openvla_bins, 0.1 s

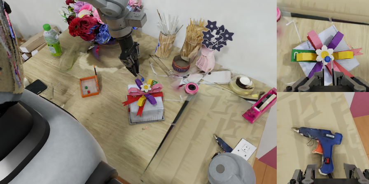R 305 249 740, 35 23 91, 72 56 -42, 46. L -7 -74 811, 24 66 71, -41 73 -55, 19. Camera 848, 0 -59 -81

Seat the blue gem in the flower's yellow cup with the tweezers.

128 128 128 128 128 128 119 130 129 129 128 128 128 40
